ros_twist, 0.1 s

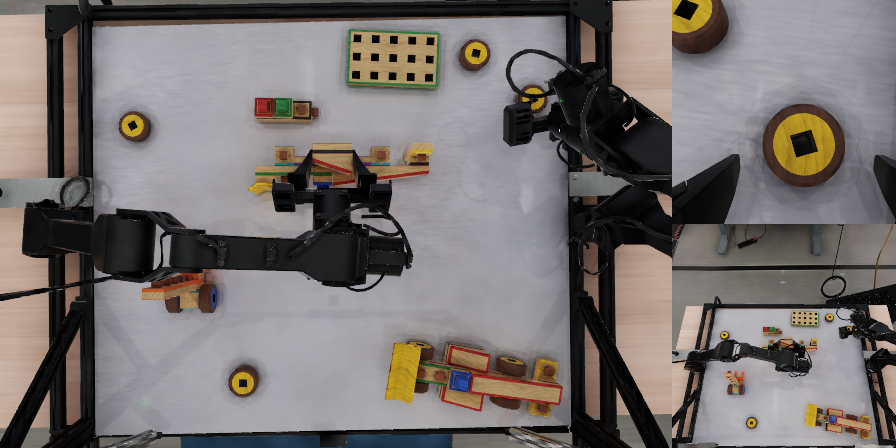R 200 -359 42, 49 8 -87, 17 -99 0, 71. L 113 -5 85, 86 -1 -50, -2 -100 0, 63. Camera 0 -11 858, 0 0 -100, -1 -100 0

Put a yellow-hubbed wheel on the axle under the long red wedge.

right_twist: {linear: {x: 0.000, y: 0.000, z: 0.000}, angular: {x: 0.00, y: 0.00, z: 0.00}}
right_gripper: {position: 0.071}
left_twist: {linear: {x: 0.000, y: 0.000, z: 0.000}, angular: {x: 0.00, y: 0.00, z: 0.00}}
left_gripper: {position: 0.022}
